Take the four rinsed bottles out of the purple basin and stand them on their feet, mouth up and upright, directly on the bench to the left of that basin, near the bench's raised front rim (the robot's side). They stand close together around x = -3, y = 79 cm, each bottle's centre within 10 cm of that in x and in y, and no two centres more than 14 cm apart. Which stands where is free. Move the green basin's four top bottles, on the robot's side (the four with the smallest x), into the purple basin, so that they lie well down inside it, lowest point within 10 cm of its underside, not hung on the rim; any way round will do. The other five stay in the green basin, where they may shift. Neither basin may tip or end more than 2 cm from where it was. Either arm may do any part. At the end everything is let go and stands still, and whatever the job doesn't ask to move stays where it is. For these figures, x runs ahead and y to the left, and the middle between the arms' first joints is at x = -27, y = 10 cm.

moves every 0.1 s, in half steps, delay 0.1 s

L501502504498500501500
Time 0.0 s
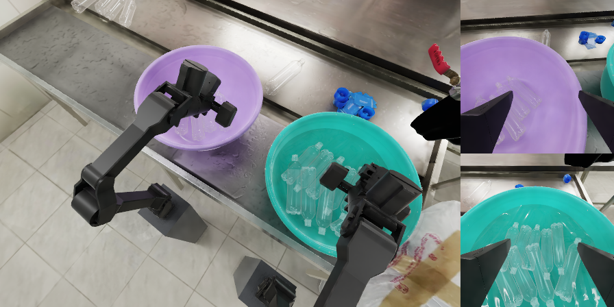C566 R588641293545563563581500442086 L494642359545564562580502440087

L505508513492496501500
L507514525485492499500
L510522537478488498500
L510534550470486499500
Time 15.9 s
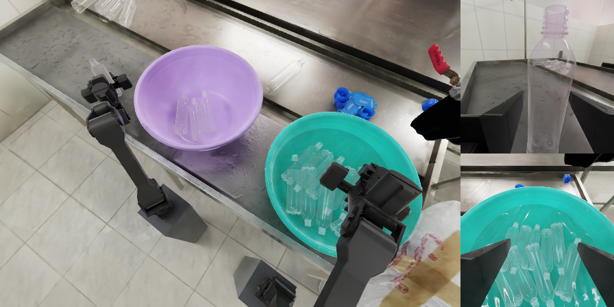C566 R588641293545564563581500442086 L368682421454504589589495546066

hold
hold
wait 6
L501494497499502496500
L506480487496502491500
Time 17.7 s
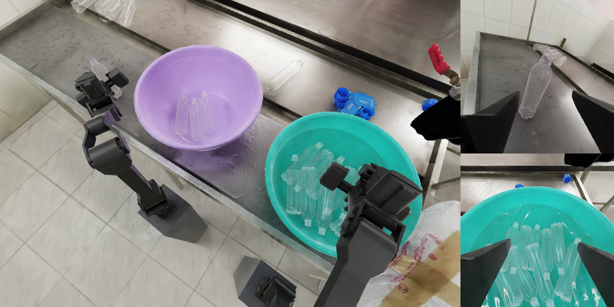C566 R588641293545564563581500442086 L380667401458529586582471550070

L511496483498500494500
hold
hold
hold
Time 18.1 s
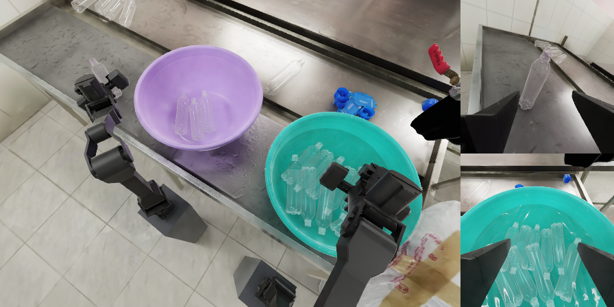C566 R588641293545564563581500442086 L382666398458532585580469551070

hold
L504498505
L514496514496504500500
L526492524491508499500
L542486533487512499500
L558480540484516497500
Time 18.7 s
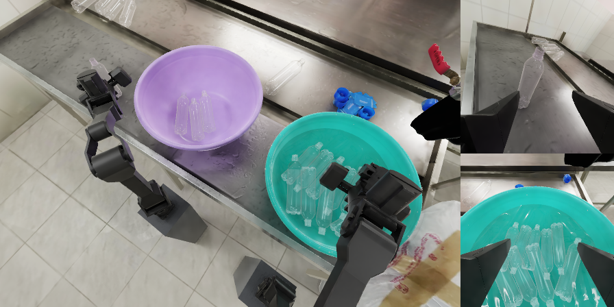C566 R588641293545564563581500442086 L386665401462536585582470549070

L572478543480518499500
L583476539478520500500
L591470532477522500500
L595468524477524502500
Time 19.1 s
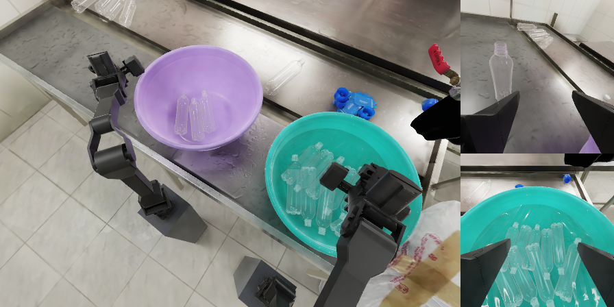C566 R588641293545564563581500442086 L401660409474548584588475541070

L597468515477524502500
L596468505478522504500
L588468495480520503500
L577470490482518504500
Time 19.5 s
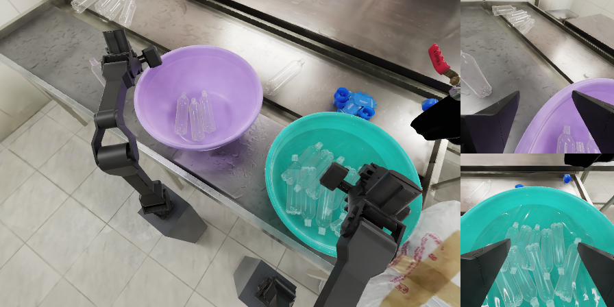C566 R588641293545564563581500442086 L421654411487560579594482529070

L563476487486516503500
L549482488489512504500
L527490492493508503500
L509496496
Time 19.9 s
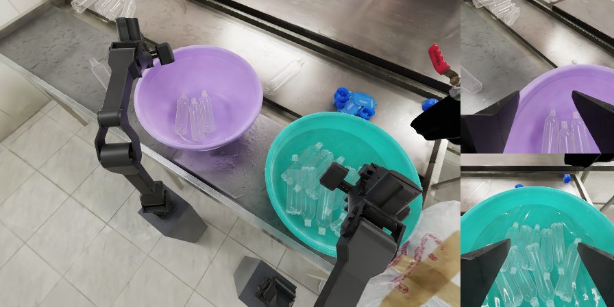C566 R588641293545564563581500442086 L432649409493567574597487521070

hold
hold
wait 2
L508506504497500499500
L527528509487502494500
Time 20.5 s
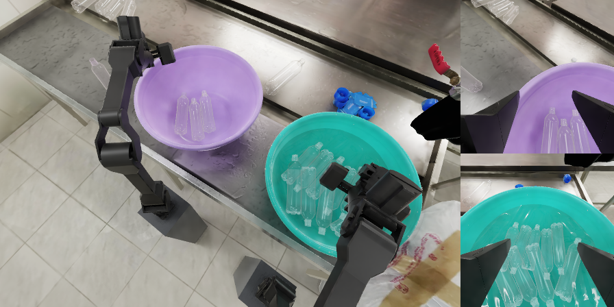C566 R588641293545564563581500442086 L433649409493568573597488520070

L558558512472506489500
L585582509460510485500
L603602502452510486500
L614612489445508489500
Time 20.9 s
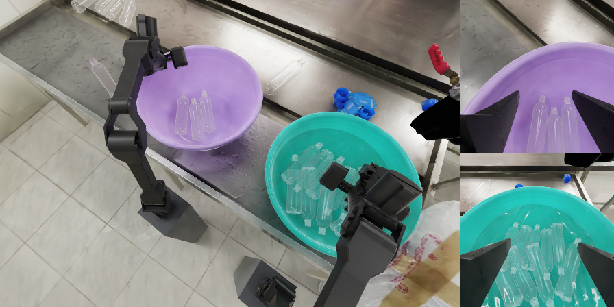C566 R588641293545564563581500442086 L445661410501582558597485519070

L616614473441508492500
L613608460443506496500
L601596451447506501500
L582580450455504504500
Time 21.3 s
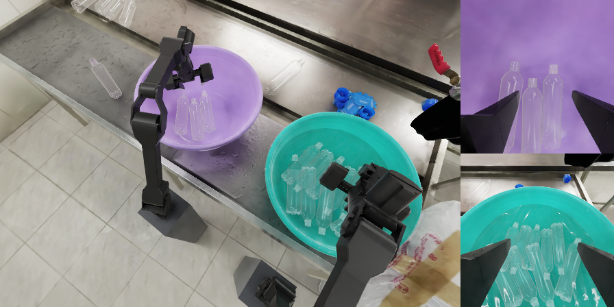C566 R588641293545564563581500442086 L468683404507597522597489520070

L561558458465502504500
L535534474478500504500
L513512489492500501500
hold
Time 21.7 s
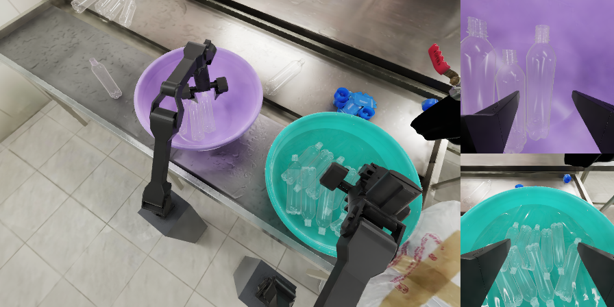C566 R588641293545564563581500442086 L478693396504600500598496520070

hold
hold
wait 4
L500512500501502502495
L503520501501504502495
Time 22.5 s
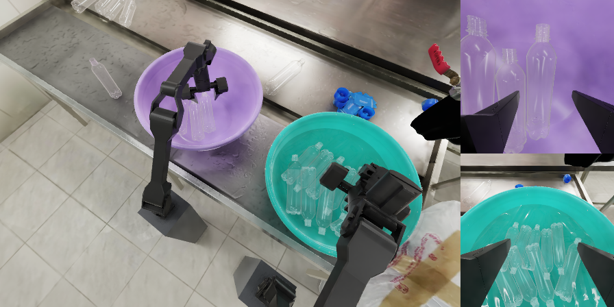C566 R588641293545564563581500442086 L478693396504600501598496520068

L503524501503506501492
L502518499502504499493
L500516500500502500494
L501514502
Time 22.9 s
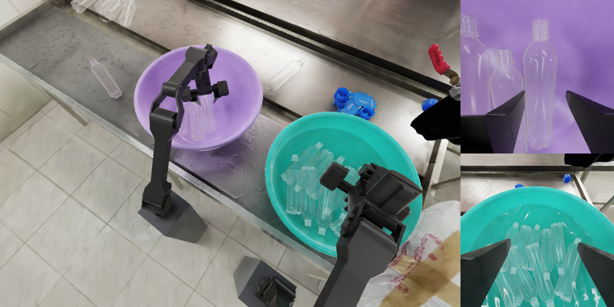C566 R588641293545564563581500442086 L479697396503600501599496517055

L501516502
L501518502
L500514500
L500512500
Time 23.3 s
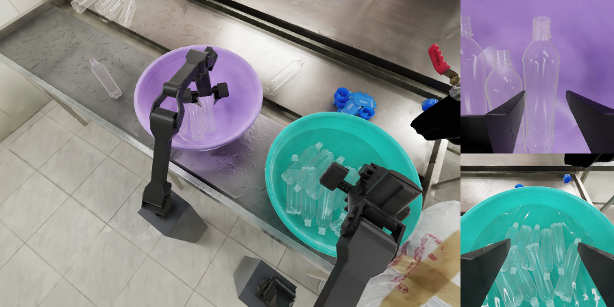C566 R588641293545564563581500442086 L479700396503600501599496517054

L500512500
L501510502
L501510502
L500510500
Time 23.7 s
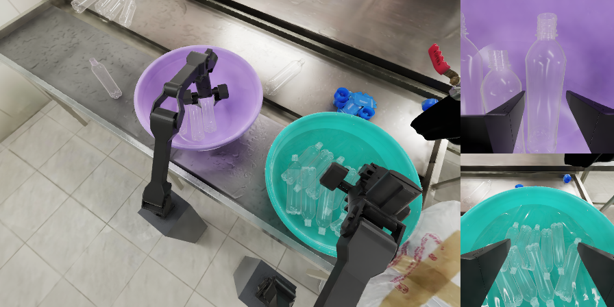C566 R588641293545564563581500442086 L479702396503600501599496517054

L500512500
L500510500
L500510500
L499510503
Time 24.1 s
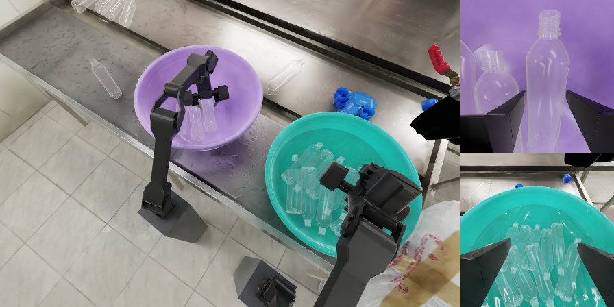C566 R588641293545564563581500442086 L479704396503600501599496517054

L500510500
L500510500
L500508500
L500504500500500500495
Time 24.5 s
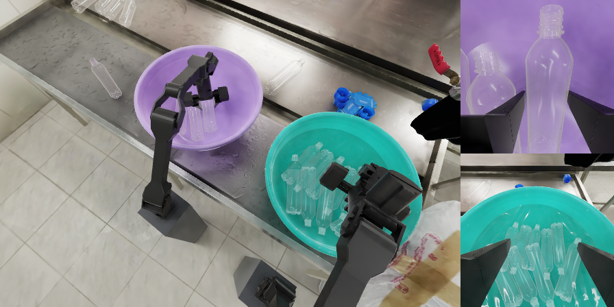C566 R588641293545564563581500442086 L479706396503600501599496517054

L500502500500500500495
L501502502500500500492
L500502500500500500492
L500500500500500500492
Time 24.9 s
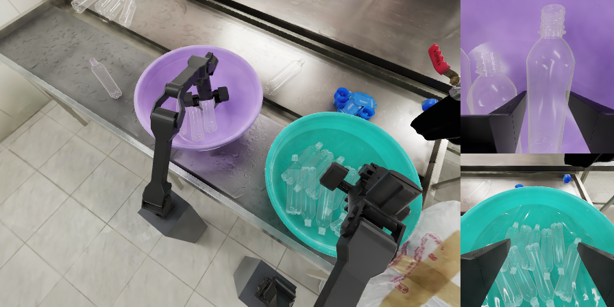C566 R588641293545564563581500442086 L479706396503600501599496517049

L499502498500500500492
L500502500500500500495
L500500500500500500495
L501500502500500500506
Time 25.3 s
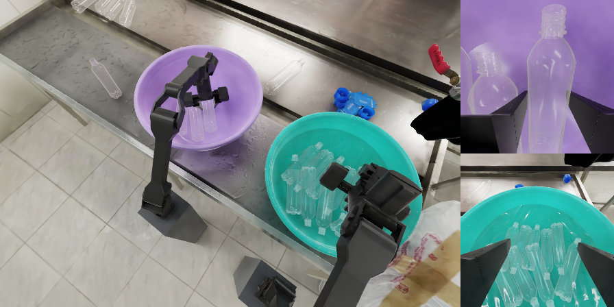C566 R588641293545564563581500442086 L479706396504600501599496517048

hold
hold
hold
L498492505504500499500
L489466523518496496500
